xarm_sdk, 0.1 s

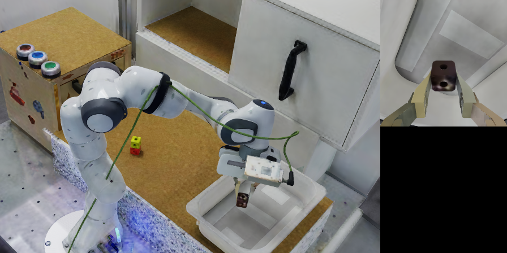R 289 -374 95, -23 -13 -96, 51 -86 0, 35. Camera -634 -852 1275, 59 47 -66, 67 -74 7
arm.set_servo_cartesian([288.6, -373.9, 95.2, -179.7, 15.4, 31.0])
arm.set_gripper_position(375)

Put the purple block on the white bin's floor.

arm.set_servo_cartesian([289.3, -384.4, 65.2, -179.7, 15.1, 31.0])
arm.set_gripper_position(0)
